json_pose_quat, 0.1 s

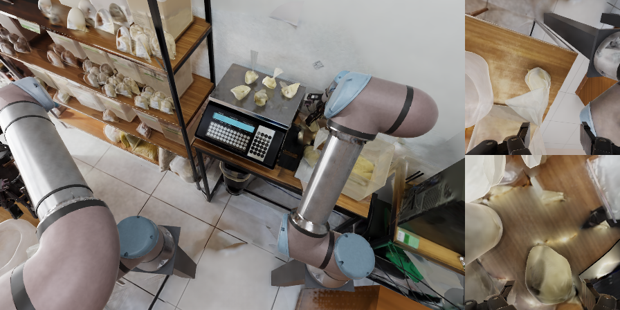R 661 -323 43, 8 11 -99, -65 76 3, 78. L 22 583 373, -50 -21 -84, 4 -97 22, 60. Camera -121 35 1058, 48 2 -88, 8 -100 2
{"right": {"position": [0.661, -0.323, 0.043], "rotation": [0.058, -0.343, 0.937, 0.037], "gripper": 0.078}, "left": {"position": [0.022, 0.583, 0.373], "rotation": [0.112, 0.959, -0.011, -0.261], "gripper": 0.060}}

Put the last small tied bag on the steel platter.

{"right": {"position": [0.660, -0.320, 0.024], "rotation": [0.054, -0.338, 0.938, 0.048]}}
